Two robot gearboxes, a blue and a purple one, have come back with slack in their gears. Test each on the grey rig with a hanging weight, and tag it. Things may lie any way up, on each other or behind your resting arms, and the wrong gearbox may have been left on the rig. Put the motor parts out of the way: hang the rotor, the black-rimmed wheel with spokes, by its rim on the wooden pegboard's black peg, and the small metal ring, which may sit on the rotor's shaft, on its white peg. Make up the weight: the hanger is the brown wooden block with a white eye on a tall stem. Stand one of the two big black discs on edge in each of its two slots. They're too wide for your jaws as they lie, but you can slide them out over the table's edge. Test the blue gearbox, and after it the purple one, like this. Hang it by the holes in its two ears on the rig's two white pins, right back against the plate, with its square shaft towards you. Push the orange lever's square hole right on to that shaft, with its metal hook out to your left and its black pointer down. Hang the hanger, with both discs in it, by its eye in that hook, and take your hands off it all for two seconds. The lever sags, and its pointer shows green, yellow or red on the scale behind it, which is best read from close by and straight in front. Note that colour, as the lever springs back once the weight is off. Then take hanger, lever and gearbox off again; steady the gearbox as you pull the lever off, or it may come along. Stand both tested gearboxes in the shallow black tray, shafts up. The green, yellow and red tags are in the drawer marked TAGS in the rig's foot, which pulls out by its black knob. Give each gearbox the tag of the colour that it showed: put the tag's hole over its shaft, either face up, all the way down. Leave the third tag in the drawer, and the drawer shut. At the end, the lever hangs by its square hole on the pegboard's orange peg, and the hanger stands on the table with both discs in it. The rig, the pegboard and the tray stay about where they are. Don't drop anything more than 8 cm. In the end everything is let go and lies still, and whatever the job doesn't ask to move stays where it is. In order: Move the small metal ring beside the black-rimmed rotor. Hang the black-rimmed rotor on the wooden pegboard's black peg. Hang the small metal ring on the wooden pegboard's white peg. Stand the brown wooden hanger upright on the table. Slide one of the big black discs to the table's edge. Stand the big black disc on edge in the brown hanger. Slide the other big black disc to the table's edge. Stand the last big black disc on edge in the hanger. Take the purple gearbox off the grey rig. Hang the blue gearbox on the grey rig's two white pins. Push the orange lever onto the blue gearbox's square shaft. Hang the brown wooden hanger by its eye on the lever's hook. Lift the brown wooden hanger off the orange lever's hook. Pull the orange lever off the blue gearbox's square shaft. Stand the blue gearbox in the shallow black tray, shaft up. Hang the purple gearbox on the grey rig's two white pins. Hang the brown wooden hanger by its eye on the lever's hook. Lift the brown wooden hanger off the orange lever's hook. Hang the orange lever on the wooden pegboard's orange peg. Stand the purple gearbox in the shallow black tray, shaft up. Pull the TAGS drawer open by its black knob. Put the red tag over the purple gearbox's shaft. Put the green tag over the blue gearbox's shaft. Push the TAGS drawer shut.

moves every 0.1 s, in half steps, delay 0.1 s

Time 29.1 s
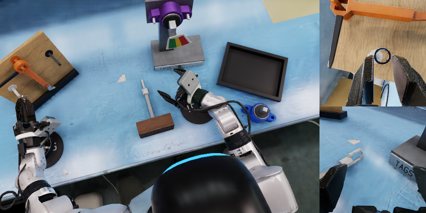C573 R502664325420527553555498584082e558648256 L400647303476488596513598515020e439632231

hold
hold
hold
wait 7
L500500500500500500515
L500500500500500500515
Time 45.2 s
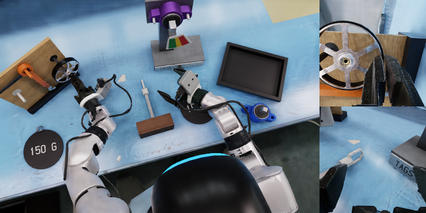C573 R502664325420527553555498584082e558648256 L427662328442499582505600504002e451631260

L499506498
L499506498
L499506498
L499506498
L499504498
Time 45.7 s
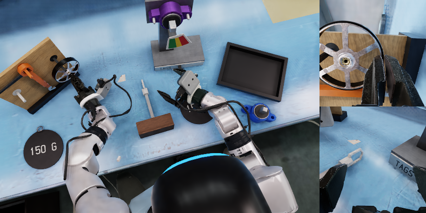C573 R502664325420527553555498584082e558648256 L427662328443499582504600504002e451631259

L499504498
L499506498
L497504497
L497504497
L499504498
L497504497498500500517
L497504497498500500517
L498500500502500500511
L501496502
L503496503
L503498503
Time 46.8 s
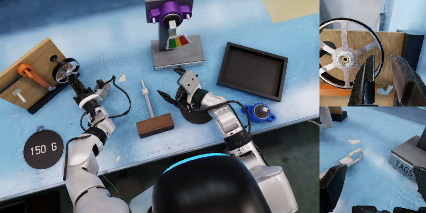C573 R502664325420527553555498584082e558648256 L426663327443500582504600503018e451631259

hold
L522498479
L541498455500500498500
L542500457
L528486456503494482510
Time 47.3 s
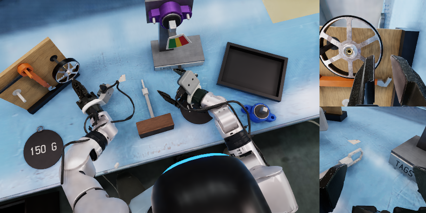C573 R502664325420527553555498584082e558648256 L430663322443500582504600503018e448631256

L514474446506486470510
L504468443508484461506
L504464453509484457500
L496460458511484457500
L496462458510482455500
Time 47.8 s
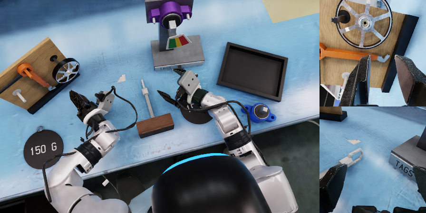C573 R502664325420527553555498584082e558648256 L431658311435510576525596508028e442630248

L494462459510482455500
L492462459510484455500e489506454
L488466458509484457500e492508452
L485466461509484457500
L482470466509486457500
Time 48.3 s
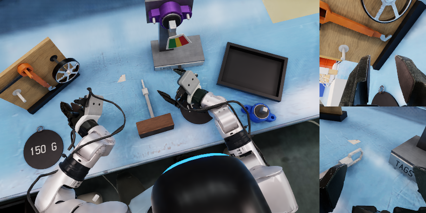C573 R502664325420527553555498584082e558648256 L429652301431529567553583518028e438629238

L476478463507488456500
L474488464503490455500
L475494469504492453500
L470502474502492453500
L467508475500494452500
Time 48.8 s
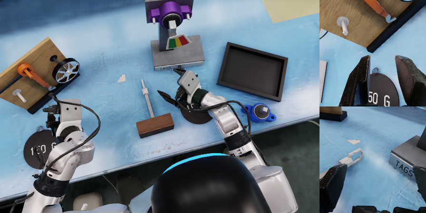C573 R502664325420527553555498584082e558648256 L422650292438550560574562525028e434624229

L458518479498496452500
L453524482497498454500e492470465
L448528485497498456500e494474476
L440528485496498460500
L440528483495498464500
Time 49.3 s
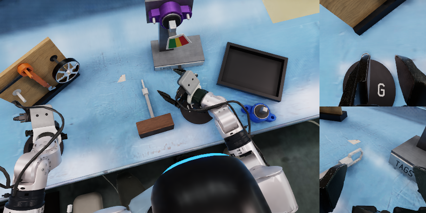C573 R502664325420527553555498584082e558648256 L414657287460573556592532525028e432617222

L446526484494500467500
L456526485494500474500
L470516488496500484500
L474512487497500489500
L476508490496500491500
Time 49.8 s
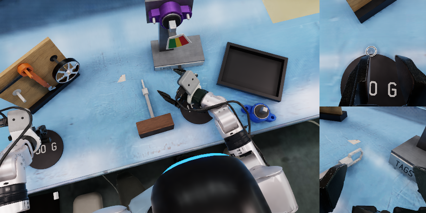C573 R502664325420527553555498584082e558648256 L406663285477582553596511524028e431613224

L474508489496498491500
L478508488496498491500
L478508488496500493500
L478506488498500493500
L478506488498500493500
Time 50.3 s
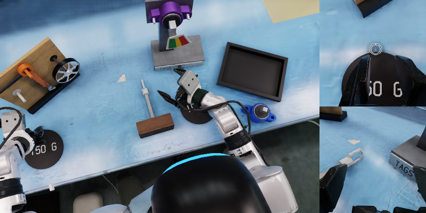C573 R502664325420527553555498584082e558648256 L402665284485584551597503524028e430613226

L480504489497500495500
L486500492
L492500492
L495498495
L495496497
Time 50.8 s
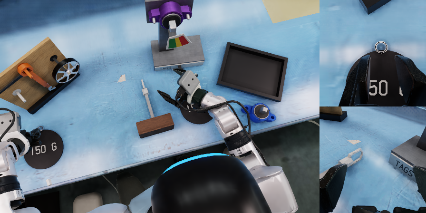C573 R502664325420527553555498584082e558648256 L400666283488586550597500523028e430613228

L495496497
L495496497
L494496499
L496496499
L496498499
hold
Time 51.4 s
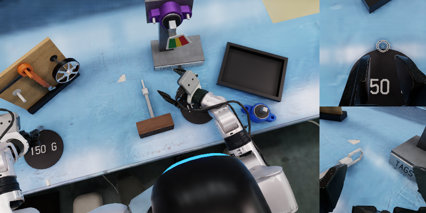C573 R502664325420527553555498584082e558648256 L400666282487586550597501524028e430613228

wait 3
L502512507496496499500
L505526514494492499500
L506526508492494498500
L504530499492496498500
L502528500494498499500
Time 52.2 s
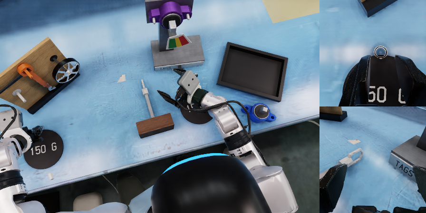C573 R502664325420527553555498584082e558648256 L400668285486586549596501526028e430615231

L503524503
L501520502
L503520503
L505520505
L505520505
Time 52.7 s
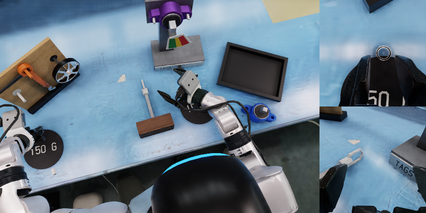C573 R502664325420527553555498584082e558648256 L400672285485587547596501528028e431616233

L502520507
L502522507
L503516503
L504512501
L506506501
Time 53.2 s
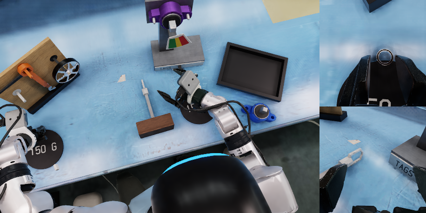C573 R502664325420527553555498584082e558648256 L399675286485587547596501528028e432618235

L506506501
L508506502
L508506502
L508504502
L505502503
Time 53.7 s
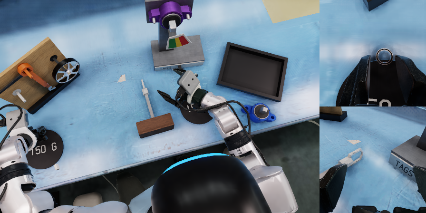C573 R502664325420527553555498584082e558648256 L399675286486587547596501528028e432618236

L505502503
L502502500
hold
hold
L500500498500500500494
L500500500500500500494
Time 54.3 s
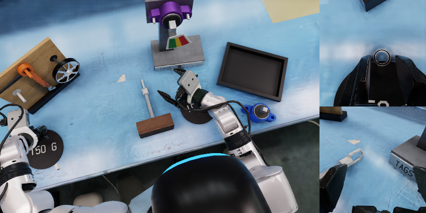C573 R502664325420527553555498584082e558648256 L400676287486587547596501527027e432618236

L500500500500500500487
L499500498500498500489
L499500498500498500492
L500500498500500498494
L500500500500500500494
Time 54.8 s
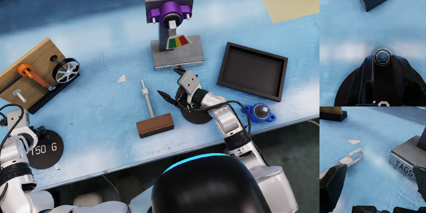C573 R502664325420527553555498584082e558648256 L400676287486587547596501527020e432618235

L500500500500500500504
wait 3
L502468490500500502500
L505436481501502504500
L517430475506512516500
L527436482513520528500
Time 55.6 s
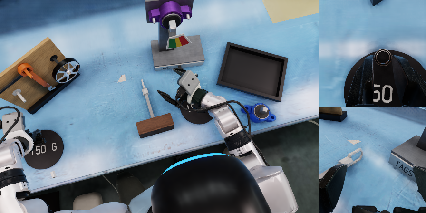C573 R502664325420527553555498584082e558648256 L399671282483588544596505527020e431615230

L532446490518524536500
L528440503525526538500
L523442508525526538500
L516444510525528539500
L510448517523530541500
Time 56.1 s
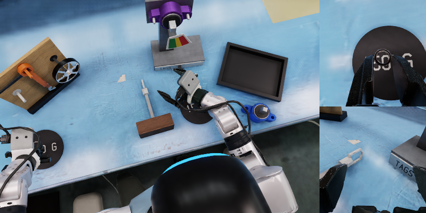C573 R502664325420527553555498584082e558648256 L405664273471580552596526512020e432608213

L505454514520530542500
L502462515516530541500
L502468515512532540500
L499472518511532538500
L500478515509532537500
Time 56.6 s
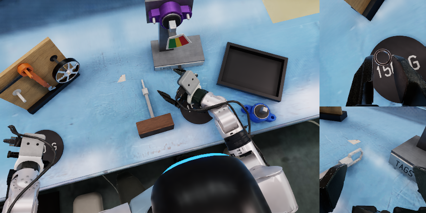C573 R502664325420527553555498584082e558648256 L406658274464565567585552495020e435606206

L501484511507532537500
L500486506507532537500
L499486506505530536500
L499488506506530534500
L500488506506530534500
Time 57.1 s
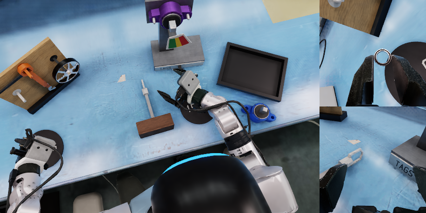C573 R502664325420527553555498584082e558648256 L407655277466552578565573480020e435606205

L503488505505532536500
L501490504505532536500
L501490504503532536500
L501490504503532536500
L503492503503532536500e500510502
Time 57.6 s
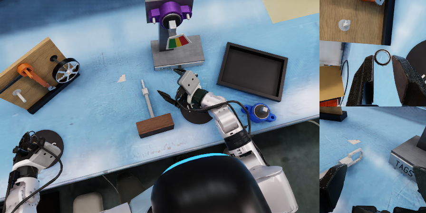C573 R502664325420527553555498584082e558648256 L407652279474541587538588471020e435606205

L503492503504530534500e500512502
L504492501504530534500
L502496499502530533500
L502496500502530533500
L500494506501530535500
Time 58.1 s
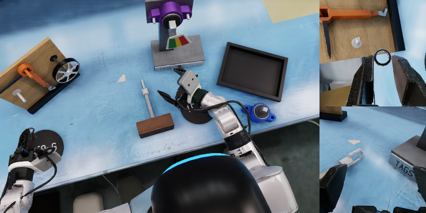C573 R502664325420527553555498584082e558648256 L407649281485531594506595469020e434608207

L501494513501528535500
L499494535497524536500
L496496547494518531500
L494498546491512527500
L488506532491506518500
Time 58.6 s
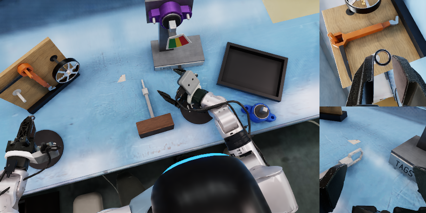C573 R502664325420527553555498584082e558648256 L408646289497527596476593473020e432610214

L485506527493502513500
L484504521494500507500
L488508515495498503500
L489506512495498503500
L491504512
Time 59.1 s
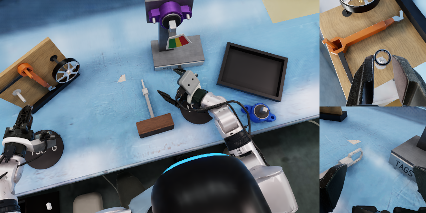C573 R502664325420527553555498584082e558648256 L406645296497530595467590470020e431612219

L491504510497500503500
L493502511
L493504511
L494502507
L496504501
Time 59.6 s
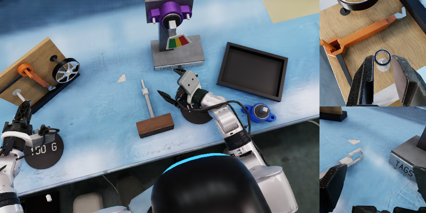C573 R502664325420527553555498584082e558648256 L405645299497531595465589470020e431613222

L498504500
hold
hold
hold
hold
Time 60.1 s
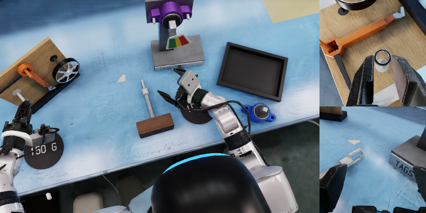C573 R502664325420527553555498584082e558648256 L404646300496532595465589469020e431613223

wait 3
L494496500
L490496499
L492498498
L499504498
L502504499
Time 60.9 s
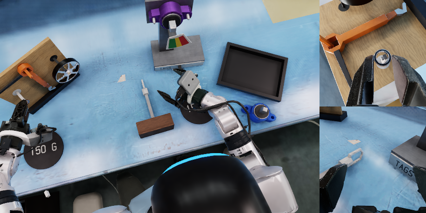C573 R502664325420527553555498584082e558648256 L403645300496531595466589469020e431613224

hold
hold
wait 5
L495500503
L492500506
L492500508
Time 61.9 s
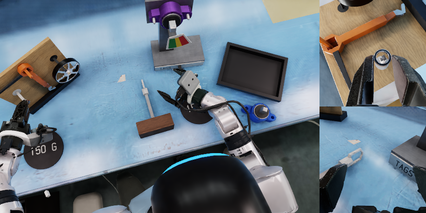C573 R502664325420527553555498584082e558648256 L403645300496531595466589469020e431613224

L496504507
L494504509
L491504510
L495504505
L495504505
